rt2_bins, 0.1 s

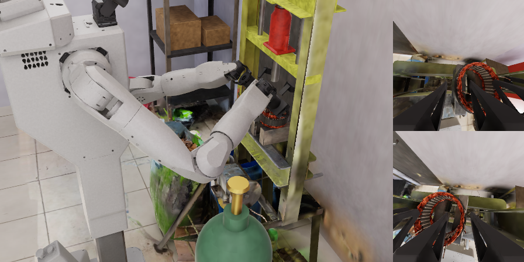R 776 -88 1145, 65 20 -73, 13 -98 -15, 45. L 770 27 1146, 68 -21 -70, -4 -97 26, 44. Base. Camera -177 -1455 2160, 31 76 -56, 92 -38 0

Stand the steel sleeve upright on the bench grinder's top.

0 117 127 129 124 127 128 124 117 129 131 131 127 126 124 128 128 128
